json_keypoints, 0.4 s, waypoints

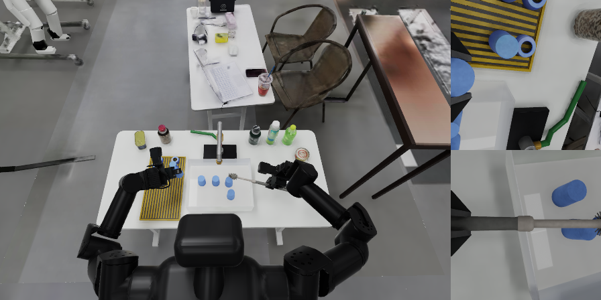R 446 -264 111, 6 31 -95, 98 -18 0, 15. L 510 198 123, 50 -28 -82, 5 -93 35, 37. Camera -7 -29 1252, 49 -1 -87, -1 -100 1
{"right": {"points": [438.5, -301.5, 224.5, 428.5, -261.3, 110.5, 462.8, -267.5, 110.7]}, "left": {"points": [450.3, 232.2, 221.7, 511.3, 171.8, 133.2, 508.3, 224.6, 113.2]}}

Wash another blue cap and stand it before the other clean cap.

{"right": {"points": [438.6, -301.6, 224.5, 435.9, -262.5, 110.6, 455.6, -266.1, 110.7]}, "left": {"points": [453.8, 223.4, 169.4, 516.1, 206.2, 66.1, 511.3, 247.4, 64.7]}}
